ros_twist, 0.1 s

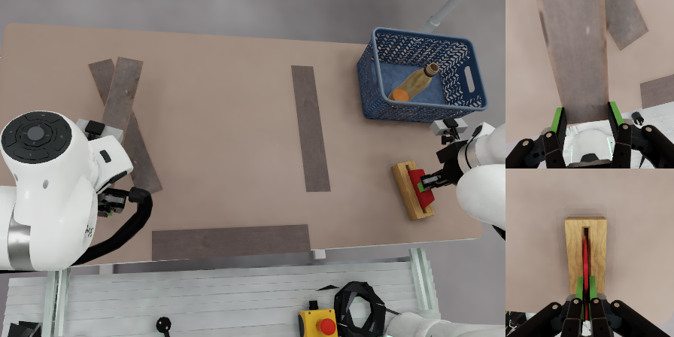R 370 -407 67, 0 0 -100, 19 -98 0, 6. L 316 356 104, 0 0 -100, -16 -99 0, 56. Camera 146 208 857, 31 -21 -93, -5 -98 20

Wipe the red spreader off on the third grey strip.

right_twist: {linear: {x: -0.004, y: -0.005, z: -0.002}, angular: {x: 0.00, y: 0.00, z: 0.00}}
right_gripper: {position: 0.000}
left_twist: {linear: {x: 0.000, y: 0.000, z: 0.000}, angular: {x: 0.00, y: 0.00, z: 0.00}}
left_gripper: {position: 0.017}
